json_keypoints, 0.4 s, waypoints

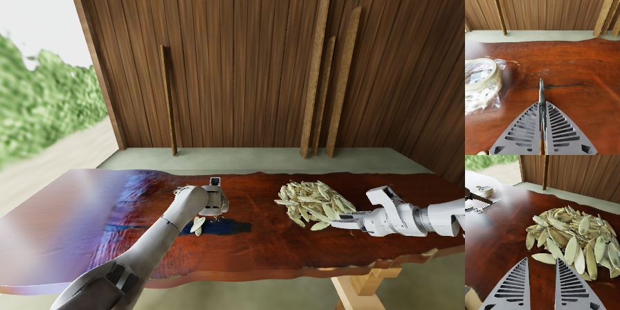R 546 -370 106, 62 40 -67, 54 -84 0, 51. L 715 91 23, 71 0 -71, 1 -100 0, 9. Base. Camera 41 23 638, 89 0 -46, 0 -100 0
{"right": {"points": [471.4, -418.1, 186.4, 526.6, -339.9, 105.9, 565.0, -399.2, 105.7]}, "left": {"points": [629.8, 90.7, 107.6, 714.6, 76.8, 22.7, 714.4, 105.7, 22.7]}, "base": [0.0, 0.0, 0.000]}

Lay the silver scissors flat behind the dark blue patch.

{"right": {"points": [471.4, -418.1, 186.5, 526.8, -340.2, 105.9, 564.8, -398.9, 105.7]}, "left": {"points": [630.0, 92.5, 105.4, 715.3, 68.6, 20.7, 714.8, 118.8, 20.8]}}
